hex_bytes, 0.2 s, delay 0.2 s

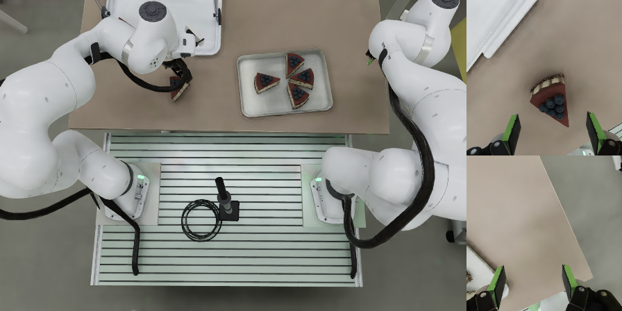R 497 1006 525, 0 100 0, 88 0 -48, 74. L -203 1050 519, 0 100 -1, 74 0 -67, 87. Camera 1148, 0 98 21, 100 0 0

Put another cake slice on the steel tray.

8008008008008008002817F17E68567FB7FB7B5016
